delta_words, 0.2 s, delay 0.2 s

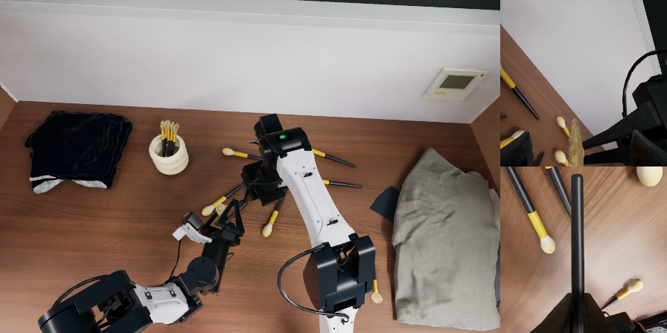R 16 741 310, -36 93 -8, 47 11 -88, 6. L -38 725 277, 22 -2 97, 46 -88 -12, 63. Camera 903, 2 88 47, 100 -2 0

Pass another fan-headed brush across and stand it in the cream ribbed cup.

R tipaway 0 close 6 L right 7 down 9 away 5 tipnear 1 open 1
